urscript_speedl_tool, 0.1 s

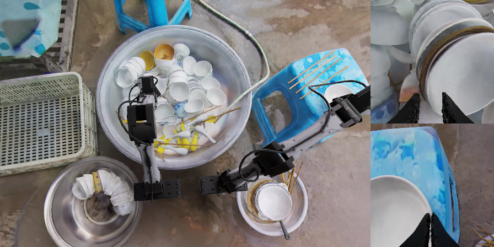R 607 866 297, 59 76 29, 25 17 -95, 4. L -194 1219 514, -15 86 49, 83 -17 53, 24. Camera 1418, 0 96 27, 100 0 0

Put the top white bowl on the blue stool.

speedl(in_tool([0.004, 0.004, -0.004, 0.00, 0.00, 0.00]), a=5) # right
rq_move(255) # right
speedl(in_tool([-0.004, 0.002, -0.003, 0.00, 0.00, 0.00]), a=5) # left
rq_move(192) # left
